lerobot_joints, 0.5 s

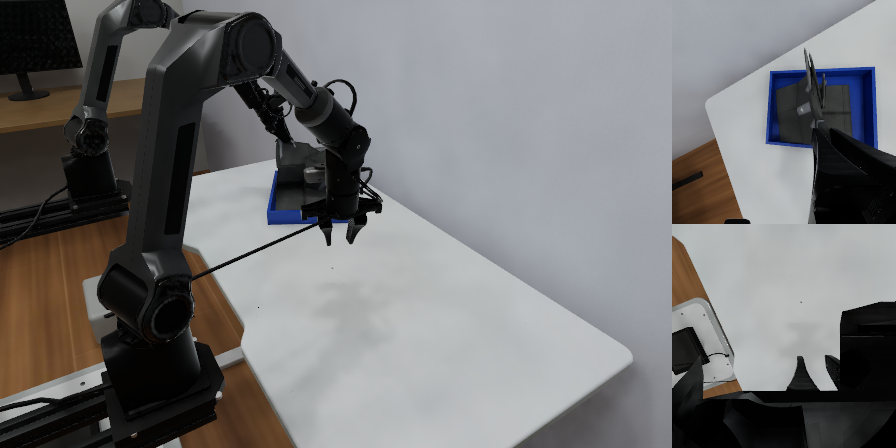R joints 23 116 -67 16 38 -59, 360 -119 157, 8 24 -97, 94 -35 0, 36. L joints 11 117 -73 -27 23 61, 480 358 192, 49 -8 -87, -42 -89 -16, 12. Camera -19 -734 602, 45 74 -50, 85 -52 0
{"right_j1.pos": 23.3, "right_j2.pos": 115.7, "right_j3.pos": -66.7, "right_j4.pos": 15.7, "right_j5.pos": 38.3, "right_j6.pos": -59.3, "right_grip.pos": 36, "left_j1.pos": 11.3, "left_j2.pos": 117.0, "left_j3.pos": -72.7, "left_j4.pos": -27.2, "left_j5.pos": 22.9, "left_j6.pos": 60.9, "left_grip.pos": 12}

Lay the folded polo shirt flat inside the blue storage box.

{"right_j1.pos": 23.3, "right_j2.pos": 115.7, "right_j3.pos": -66.7, "right_j4.pos": 15.7, "right_j5.pos": 38.3, "right_j6.pos": -59.3, "right_grip.pos": 36, "left_j1.pos": -0.8, "left_j2.pos": 118.3, "left_j3.pos": -54.3, "left_j4.pos": -34.0, "left_j5.pos": -9.8, "left_j6.pos": 64.2, "left_grip.pos": 0}
